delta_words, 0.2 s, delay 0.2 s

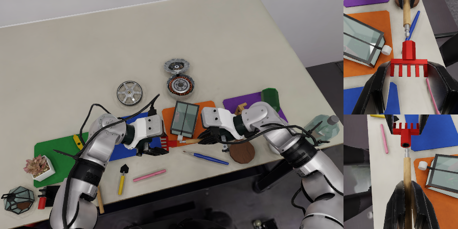R 80 610 259, -76 64 -6, -8 1 100, 9. L -20 617 251, 76 65 5, 7 -1 -100, 42. Camera 712, 0 88 48, 100 0 0

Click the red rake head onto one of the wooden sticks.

R right 0 tipaway 0 close 9 L right 3 up 4 away 1 ccw 1 tipleft 1 close 42
